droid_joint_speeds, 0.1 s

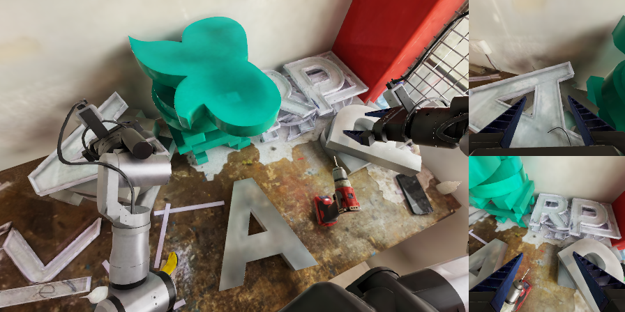R joints 45 -86 -87 -102 -108 76 -93, 362 -498 307, 77 8 -64, 10 -100 0, 103. L joints -99 26 -28 -47 17 73 49, 720 136 314, 89 16 -43, 17 -99 -1, 89. Camera 225 23 840, 40 -25 -88, -54 -84 0

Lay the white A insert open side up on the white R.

[0.00, 0.00, 0.00, 0.00, 0.00, 0.00, 0.00, 0.00, -0.01, -0.02, -0.02, 0.07, 0.01, -0.04, 0.00, 0.13]
